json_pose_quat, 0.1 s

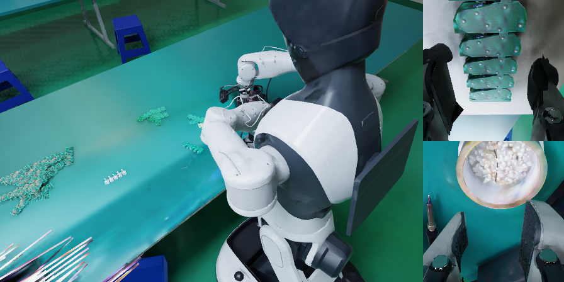R 476 -257 106, 0 0 -100, 77 -64 0, 40. L 277 -121 21, -2 13 -99, -99 -12 1, 52. Camera -174 501 999, 50 -42 -76, -65 -76 0
{"right": {"position": [0.476, -0.257, 0.106], "rotation": [0.000, -0.906, -0.424, 0.002], "gripper": 0.040}, "left": {"position": [0.277, -0.121, 0.021], "rotation": [0.043, -0.747, 0.661, 0.052], "gripper": 0.052}}

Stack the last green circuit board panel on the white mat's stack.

{"right": {"rotation": [0.000, -0.906, -0.424, 0.003]}, "left": {"position": [0.277, -0.120, 0.038], "rotation": [0.044, -0.745, 0.664, 0.053], "gripper": 0.053}}
